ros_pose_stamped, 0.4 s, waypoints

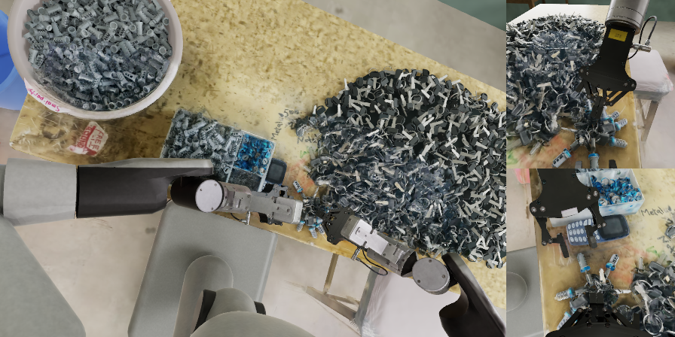R 286 -128 64, 21 64 -74, 97 -23 8, 0. L 281 -40 55, 12 -83 -55, -99 -14 0, 34. Camera 265 189 804, 10 -17 -98, 30 -93 19
right_pose: {position: {x: 0.2865, y: -0.1277, z: 0.0644}, orientation: {x: -0.723, y: -0.589, z: -0.304, w: 0.195}}
right_gripper: {position: 0.0000}
left_pose: {position: {x: 0.2808, y: -0.0401, z: 0.0552}, orientation: {x: 0.666, y: -0.575, z: 0.358, w: 0.312}}
left_gripper: {position: 0.0341}

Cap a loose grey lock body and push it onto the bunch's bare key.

right_pose: {position: {x: 0.2848, y: -0.1456, z: 0.0930}, orientation: {x: -0.722, y: -0.592, z: -0.302, w: 0.190}}
left_pose: {position: {x: 0.2799, y: -0.0257, z: 0.0858}, orientation: {x: 0.664, y: -0.576, z: 0.360, w: 0.312}}
left_gripper: {position: 0.0349}
